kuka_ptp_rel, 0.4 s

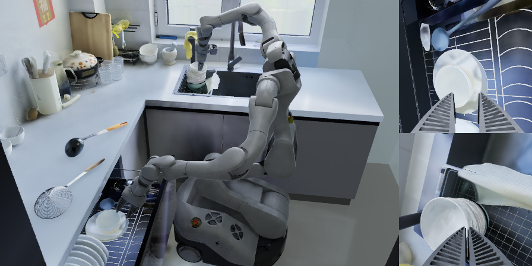R joints 74 -60 -160 -92 -106 65 -12, 363 -604 70, 20 -39 -90, -43 79 -44, 2. L joints 71 71 11 -91 20 5 -49, 407 516 -144, 49 3 -87, -87 0 -49, 42. Base. Camera -247 1573 1109, 22 -79 -56, -96 -27 0

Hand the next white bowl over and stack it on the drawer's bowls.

R: PTP_REL {A1 2.33, A2 0.94, A3 -0.81, A4 -0.08, A5 -0.47, A6 1.34, A7 -3.10}
R: GRIP(0.0)
L: PTP_REL {A1 -0.50, A2 0.16, A3 -0.27, A4 -0.20, A5 -0.77, A6 -1.29, A7 -1.34}
L: GRIP(42.4)
